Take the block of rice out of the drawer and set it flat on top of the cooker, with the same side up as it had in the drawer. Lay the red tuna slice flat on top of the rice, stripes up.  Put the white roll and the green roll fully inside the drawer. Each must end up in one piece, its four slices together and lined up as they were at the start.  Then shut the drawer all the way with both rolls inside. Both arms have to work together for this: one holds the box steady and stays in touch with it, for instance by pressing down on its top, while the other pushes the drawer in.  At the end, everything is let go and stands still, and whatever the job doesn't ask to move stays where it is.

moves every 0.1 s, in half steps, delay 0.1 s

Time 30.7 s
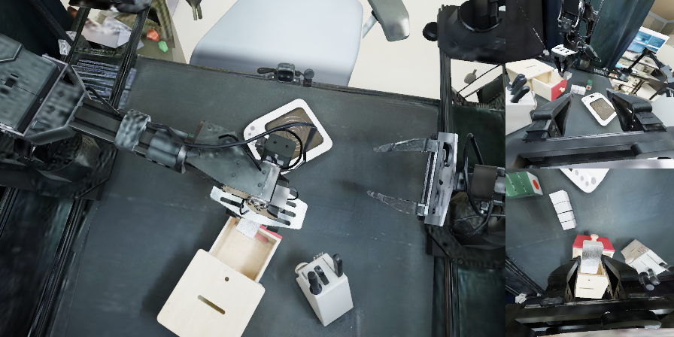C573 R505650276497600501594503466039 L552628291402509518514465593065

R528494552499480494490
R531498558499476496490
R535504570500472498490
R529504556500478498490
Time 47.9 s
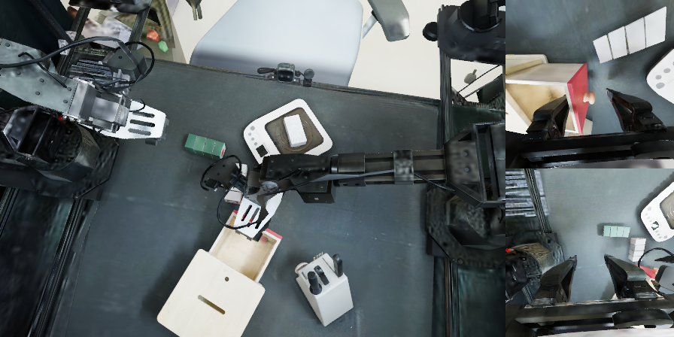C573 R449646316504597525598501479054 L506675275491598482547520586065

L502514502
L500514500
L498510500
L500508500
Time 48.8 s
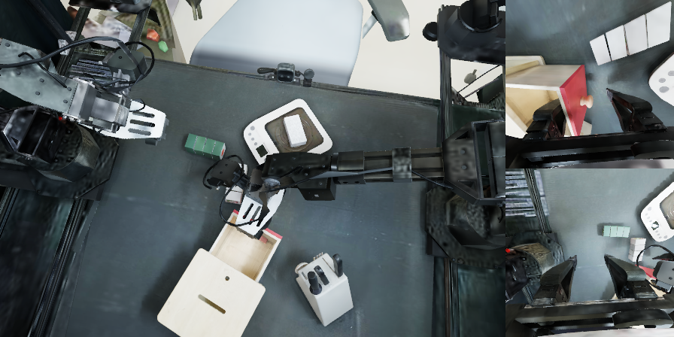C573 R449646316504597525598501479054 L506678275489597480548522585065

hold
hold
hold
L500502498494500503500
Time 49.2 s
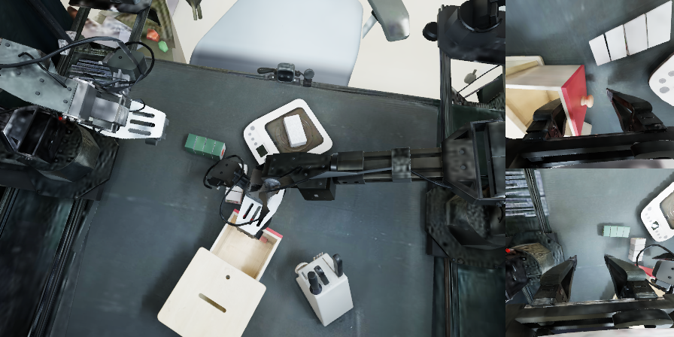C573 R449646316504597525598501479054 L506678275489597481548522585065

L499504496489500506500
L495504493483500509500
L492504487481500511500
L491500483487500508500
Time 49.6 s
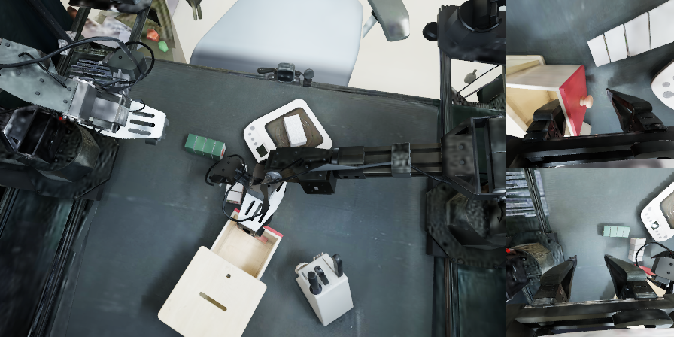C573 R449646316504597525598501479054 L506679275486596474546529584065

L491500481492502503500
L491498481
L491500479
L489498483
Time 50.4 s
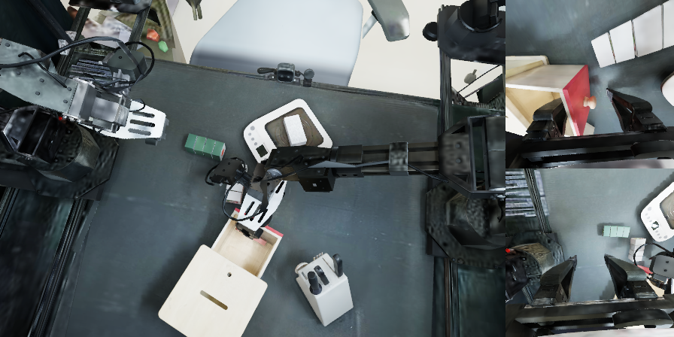C573 R449646316504597525598501479054 L505680274484594470547534581065

L492492487
L492494489
L497498494
hold
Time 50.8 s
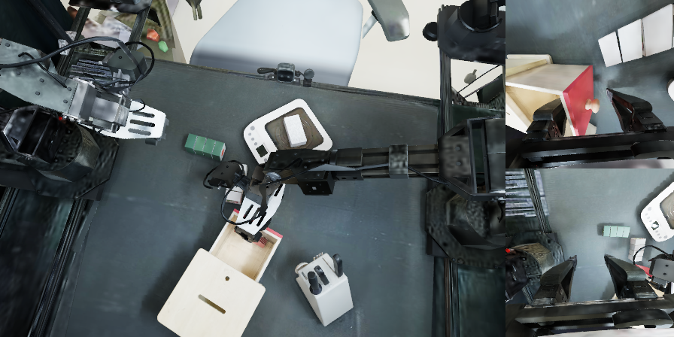C573 R449646316504597525598501479054 L505679271484594470546534582065

L497496505
L497496505
L497496505
L499496504
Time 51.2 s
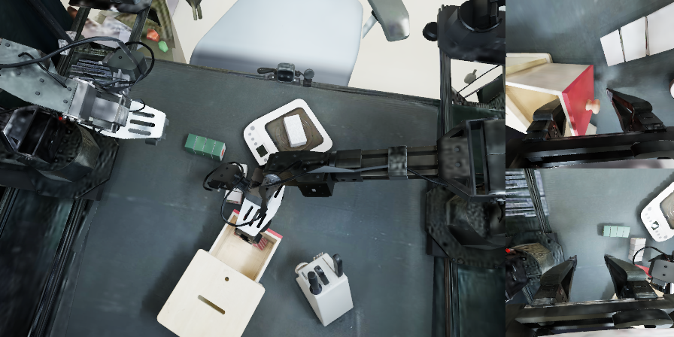C573 R449646316504597525598501479054 L505680271485594470546534582065

L499496504
L498496502
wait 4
L500484502506500497500
L501468504513500494500
L503452504521498491500
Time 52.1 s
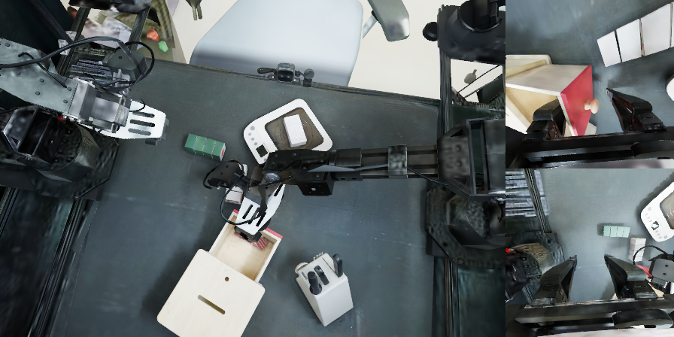C573 R449646316504597525598501479054 L505679273486595472548532582065

L502438500526496488500
L499426494530494487500
L497420494532494487500
L497426492527494490500
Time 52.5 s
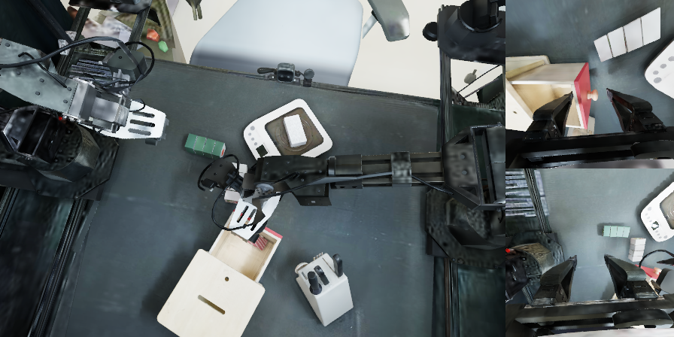C573 R449646316504597525598501479054 L505671274495599486551514585065

L497436492523496492500
L499460494514498496500
L499480496508498499500
L500492498
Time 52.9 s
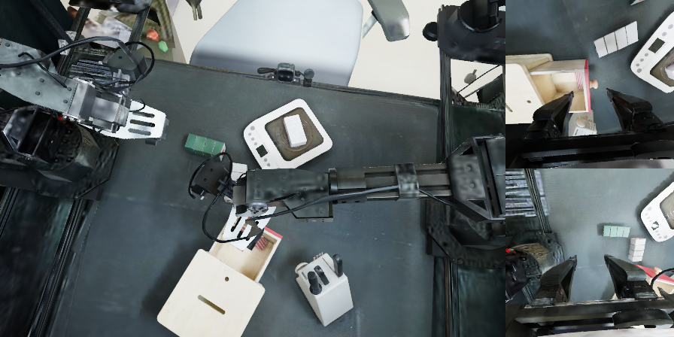C573 R449646316504597525598501479054 L505661273500600497550502587065

L497496496
L499498496
L499498496
L499500496
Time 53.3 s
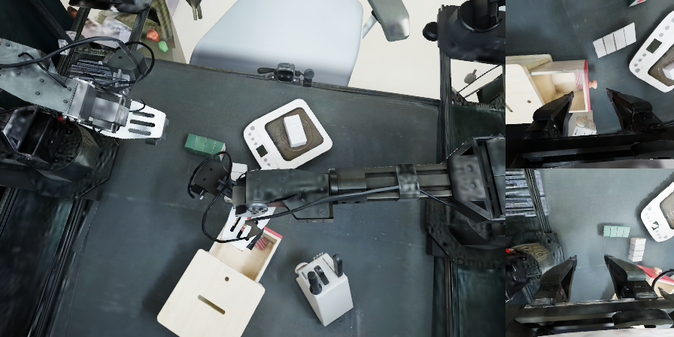C573 R449646316504597525598501479054 L505661274500600498550501587065

hold
hold
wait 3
L502510500496500501492
L502520500494500501492
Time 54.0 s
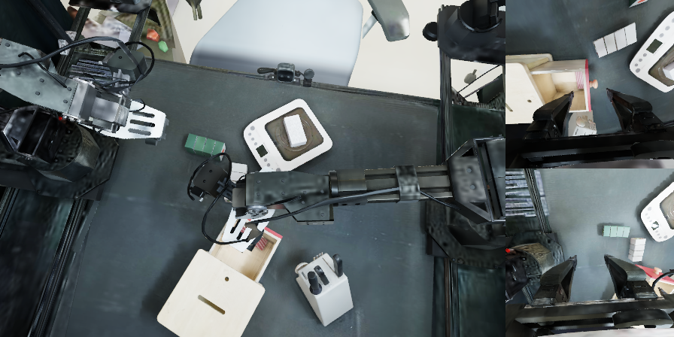C573 R449646316504597525598501479054 L505661273499600499549501587064

L505536503492500503485
L511548506492498503489
L512552510490500503492
L510548511490500503500
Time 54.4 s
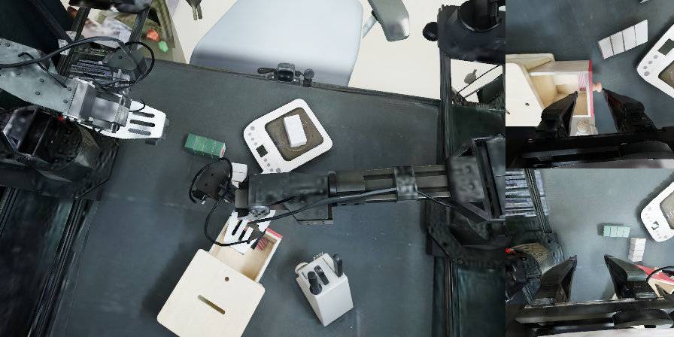C573 R449646316504597525598501479054 L504666272497600495548506588048

L508542511490502503500
L507532509492502501500
L509528507494500501500
L511528506494500499500
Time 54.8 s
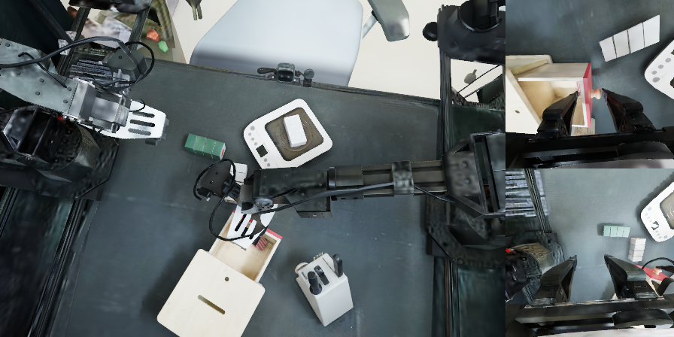C573 R449646316504597525598501479054 L504671272493599490548512587046

L509528507494500499500
L511530506494502499500
L511532508494502499500
L511534508
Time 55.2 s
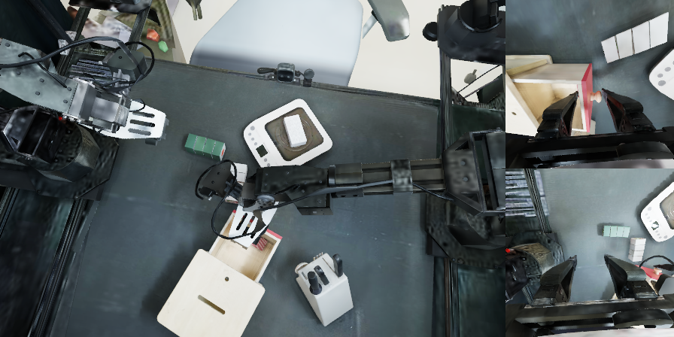C573 R449646316504597525598501479054 L504674272491599487547516587046

L511528508
L511524506
L511520506
L511520506
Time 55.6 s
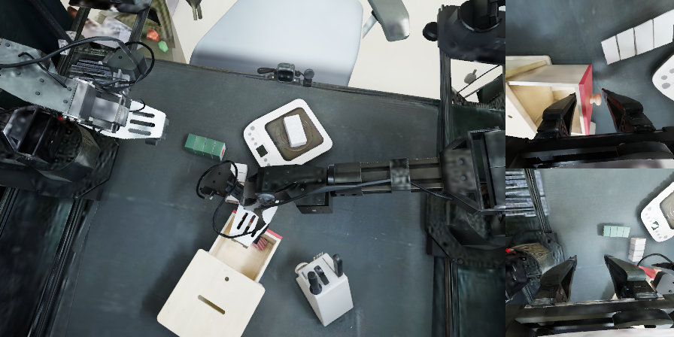C573 R449646316504597525598501479054 L504675272491599486547517586046

L511518506
L511516506
L509514507
L507510505
L503504504
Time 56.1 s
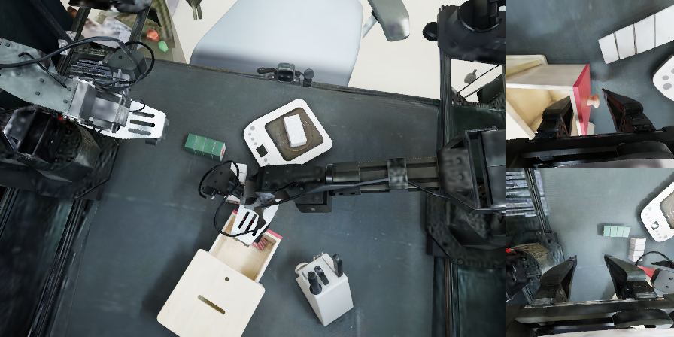C573 R449646316504597525598501479054 L505677273492599485548517586046

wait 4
L500504500
L502512500498502500500
L502514500
L502516502
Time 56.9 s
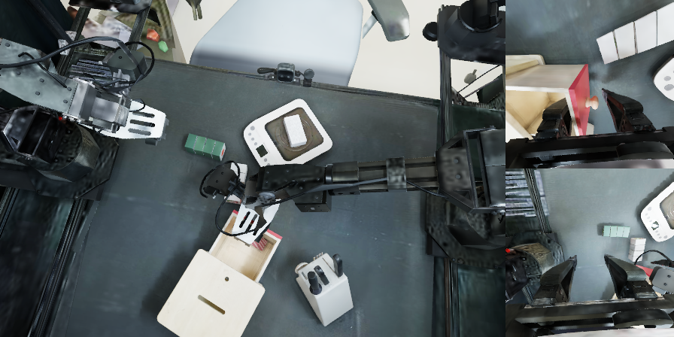C573 R449646316504597525598501479054 L506679273492599485548517586046

L500516502
L500512500
L500508500
L502506502
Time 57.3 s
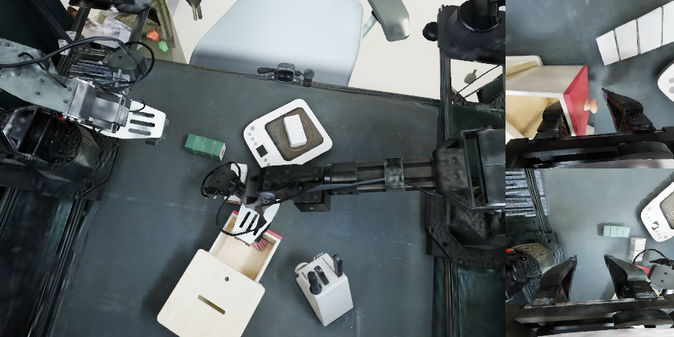C573 R449646316504597525598501479054 L506680273492598484548518586046

L502506502
L502506502
L500504502
L500504502
hold
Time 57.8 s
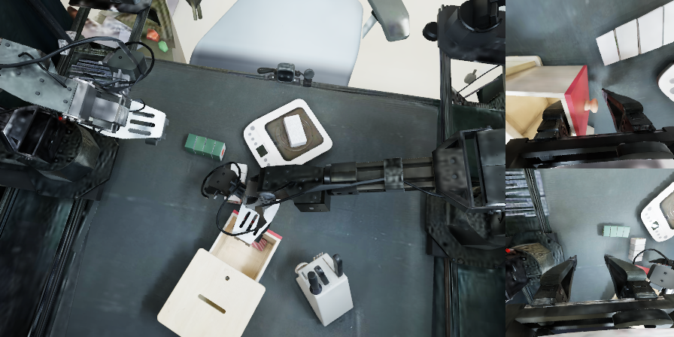C573 R449646316504597525598501479054 L506681273492598484548518586046

hold
hold
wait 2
L500500500496500503500
L500502498491500505500
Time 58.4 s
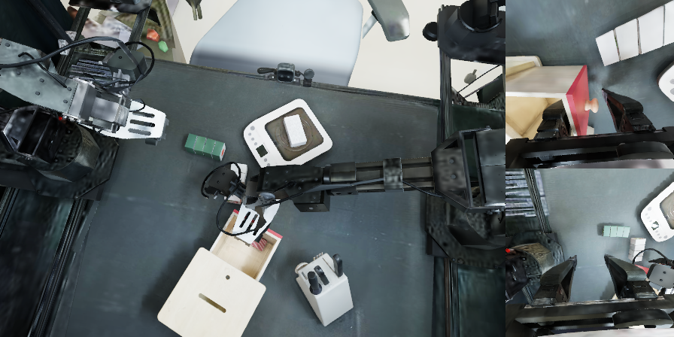C573 R449646316504597525598501479054 L506681273492598484548518586046

L497502494487500506500
L495500493487500508500
L494500489487500508500
L494498487487500510500
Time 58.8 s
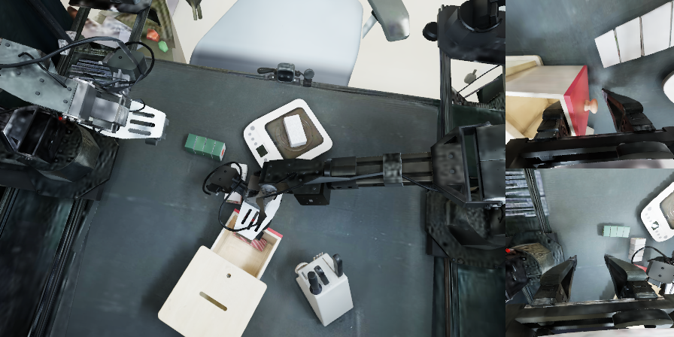C573 R449646316504597525598501479054 L505682273489597478547525584046

L492496485485500510500
L491496483485500510500
L494494487491502507500
L497496492
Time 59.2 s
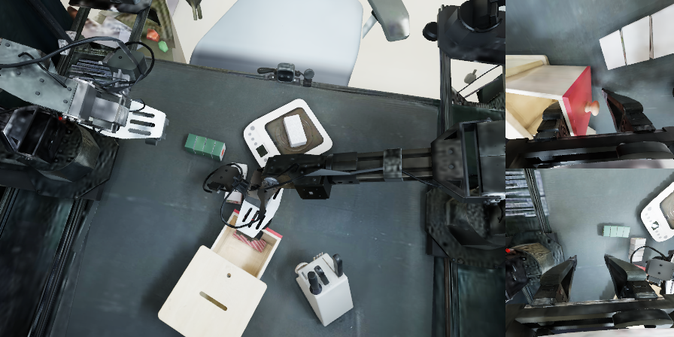C573 R449646316504597525598501479054 L504682271484594470546534582046

L499498492
L499496494
L499496494
L499496492
L501496494
L501496494
L501498494
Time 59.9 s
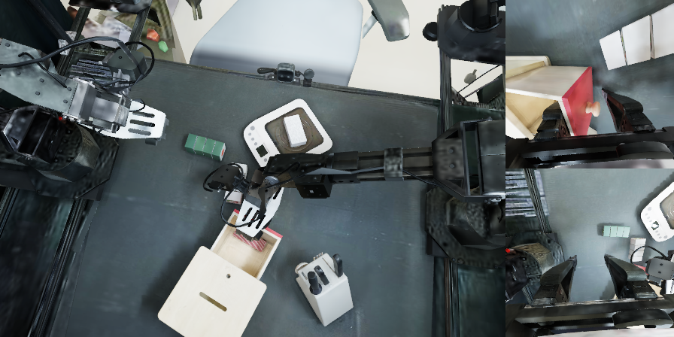C573 R449646316504597525598501479054 L504682271483594470546535581046

L499496494
L499496494
L499496494
L499496494
L499496496
L500496498
hold
L501498496
L499496496
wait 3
L502484502504498497500
L505470503507498495500
L506456511517500491517
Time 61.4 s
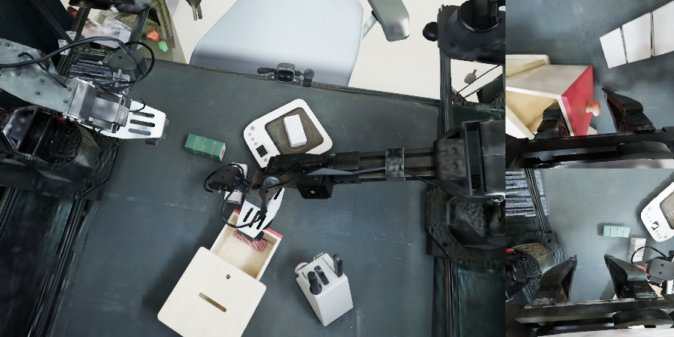C573 R449646316504597525598501479054 L505682271485594470546534582046

L501446520523500490517
L491420522530502487512
L486400514534502487500
L481400505533500489500
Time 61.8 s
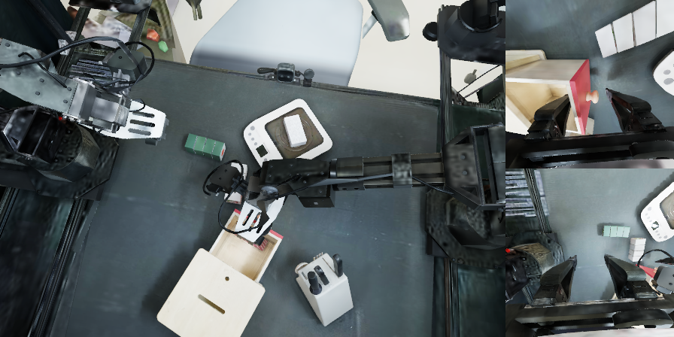C573 R449646316504597525598501479054 L508674272496599484549516586063

L482412501527500492500
L484442504516502498500
L487472510508502501500
L488492512
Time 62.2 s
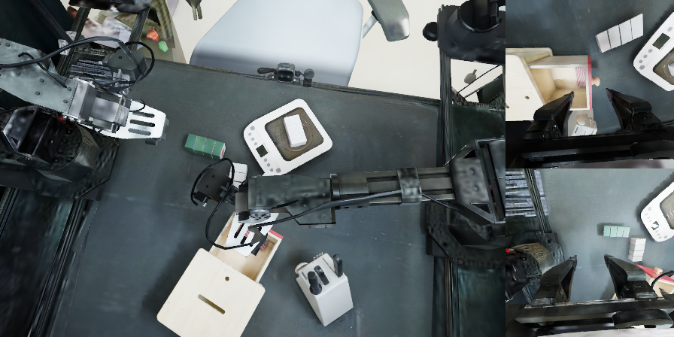C573 R449646316504597525598501479054 L507662271502600497548501588064

L485494510501504504500
L487494508501504504500
L487496508501504504500
L491498509
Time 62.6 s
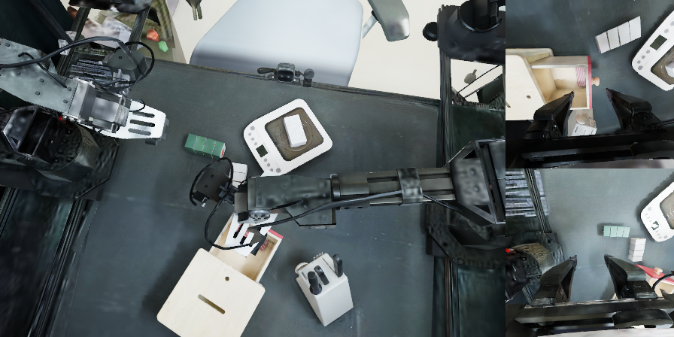C573 R449646316504597525598501479054 L506661271501600498548501588064

L493500509
L495502509
L499502504
hold
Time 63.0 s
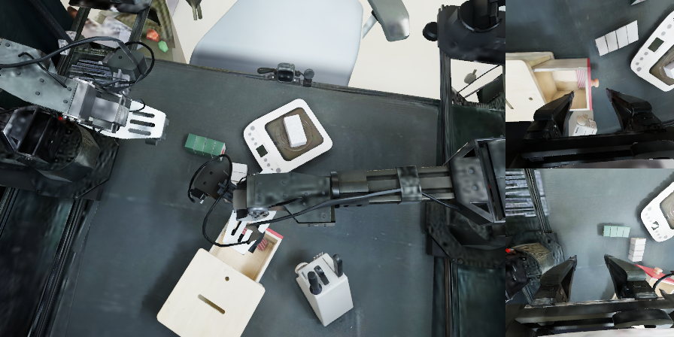C573 R449646316504597525598501479054 L505661272500600498549501587064

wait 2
L505522503494500503493
L507542509487502506493
L512558512483502509488
L512556510483500509492
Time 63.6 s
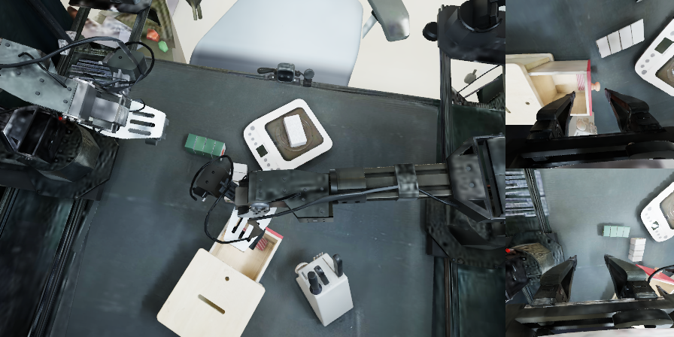C573 R449646316504597525598501479054 L505666273498600494549506587056

L509532505489500506495
L505526495493498505494
L505530491493498505495
L505530491492498503500
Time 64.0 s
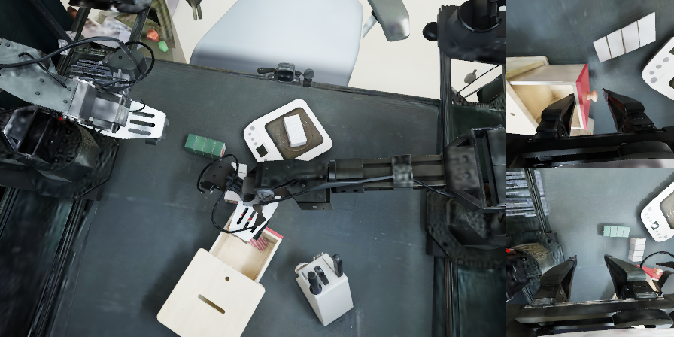C573 R449646316504597525598501479054 L505673274493599488550514586047

L507530493494498501500
L510530497496500499500
L510530497496500499500
L510526497
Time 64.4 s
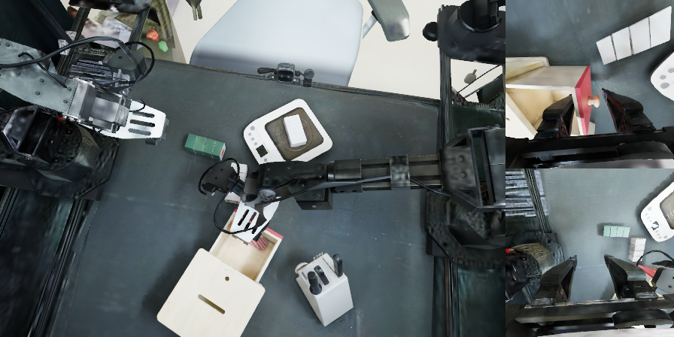C573 R449646316504597525598501479054 L505676273491598485549518585046

L510526497
L510524498
L510522498
L510522498
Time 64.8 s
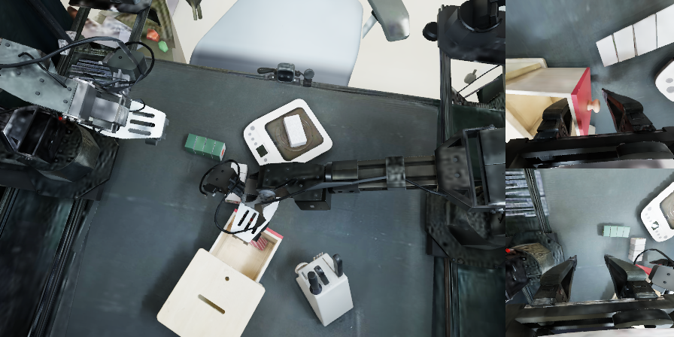C573 R449646316504597525598501479054 L504679273490598484549519585046

L512520498
L512514498
L512512498
L512510498
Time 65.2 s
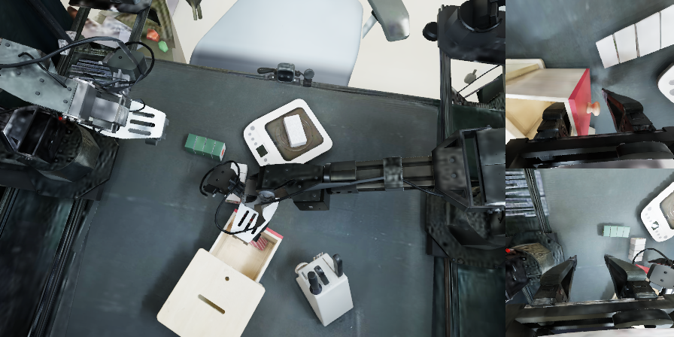C573 R449646316504597525598501479054 L504680273490598484549519585046

L510510497
L512508496
L508506497
L506504499
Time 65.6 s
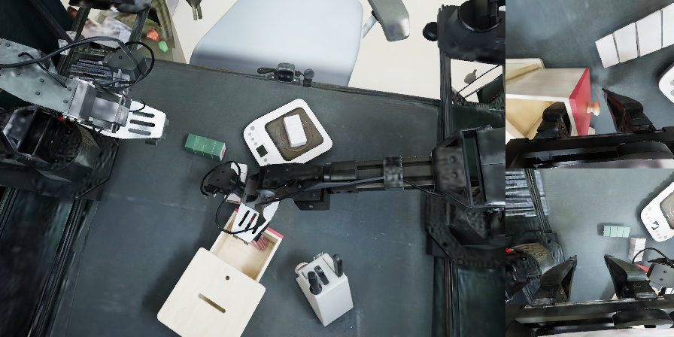C573 R449646316504597525598501479054 L505681273490598483549519585046

L504502499
hold
L504502497
hold
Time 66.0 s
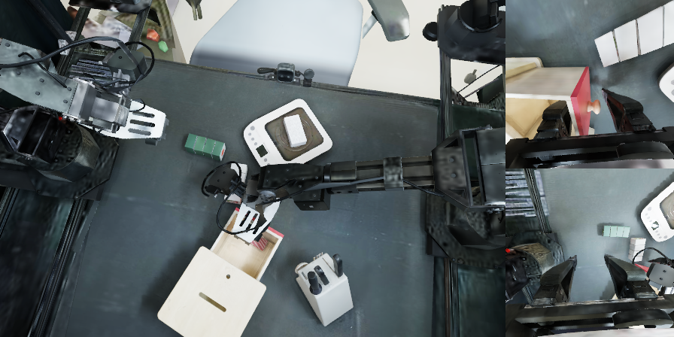C573 R449646316504597525598501479054 L505681273491598483549519585046

hold
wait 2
L497500496496500503500
L497500494493500505500
L495500493489500508500
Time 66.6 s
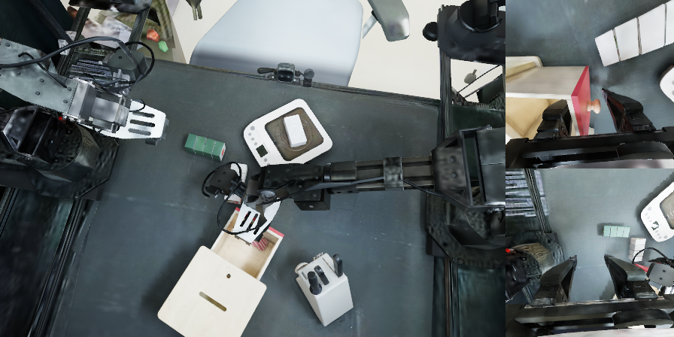C573 R449646316504597525598501479054 L506682273491598482549520585046

L495500491487500508500
L493496491485502510500
L490496487485502510500
L490494487485502510500
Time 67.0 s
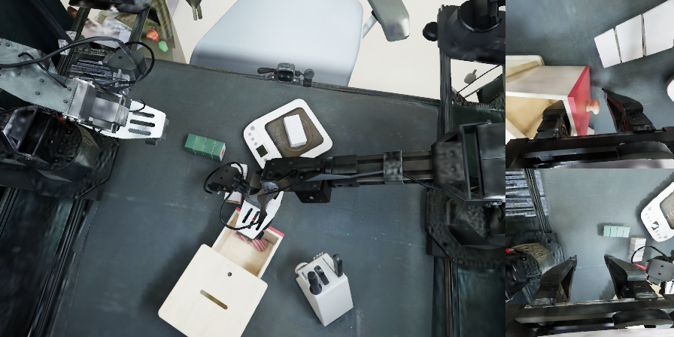C573 R449646316504597525598501479054 L505683272487596475547528583046

L492496487487502510500
L495498491491502507500
L495496495495502505500
L495498497
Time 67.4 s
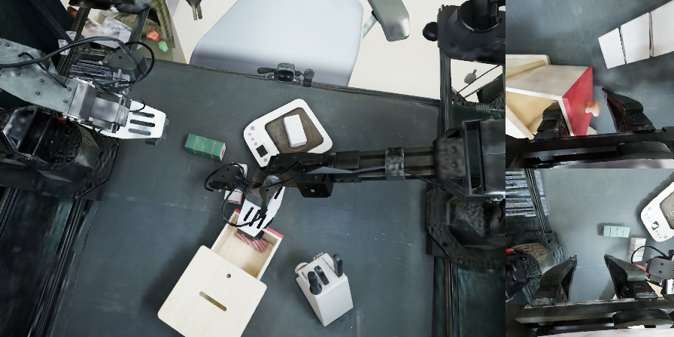C573 R449646316504597525598501479054 L504682271483594469546535581046

hold
hold
hold
L498490500
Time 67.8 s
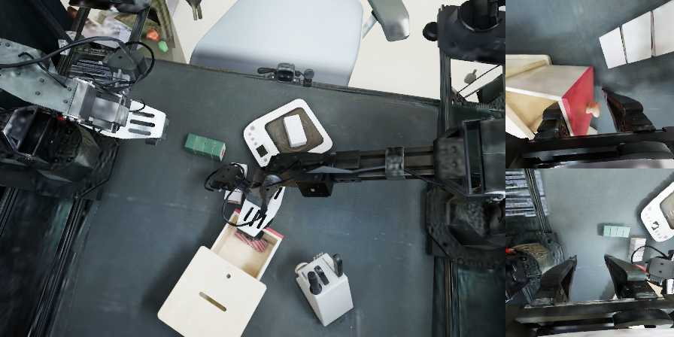C573 R449646316504597525598501479054 L504682271483593468546536581046

L498480500
L500472502506500497504
L501466506511500494500
L500452510519498493516
L498440512525498492514
L491412509531498489510
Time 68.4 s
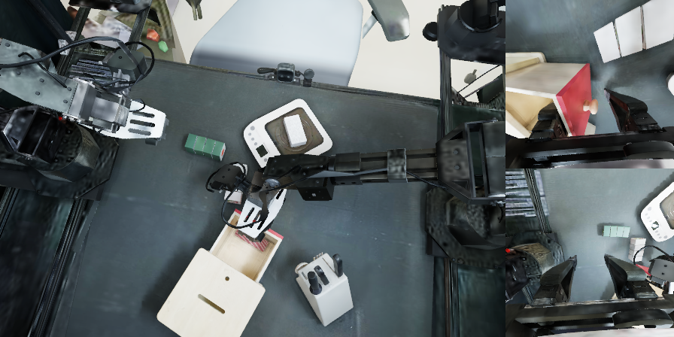C573 R449646316504597525598501479054 L507680272490596475549526583058

L484390504535498489500
L482390499531498491500
L481400497526498496500
L484430498516500502500
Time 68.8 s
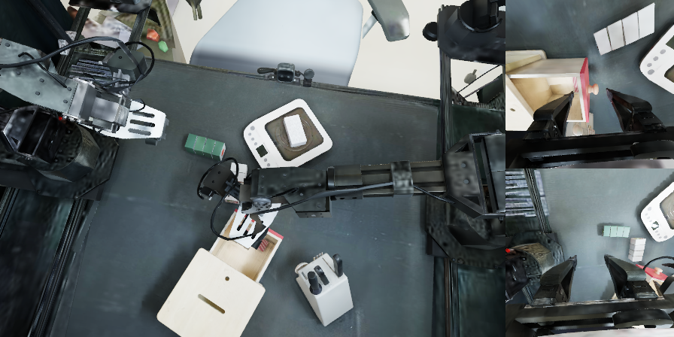C573 R449646316504597525598501479054 L507668273501600493550505587064

L486456502509500505500
L486470502503502506500
L486474502501502506500
L486476502501502506500
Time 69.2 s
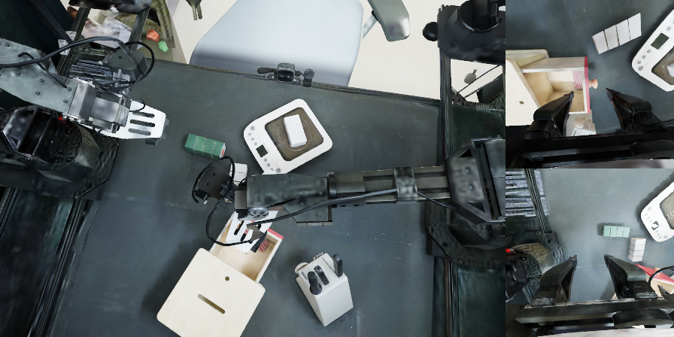C573 R449646316504597525598501479054 L507664273503600498549500587064

L488478500501502506500
L490482502
L494486501
L496490499
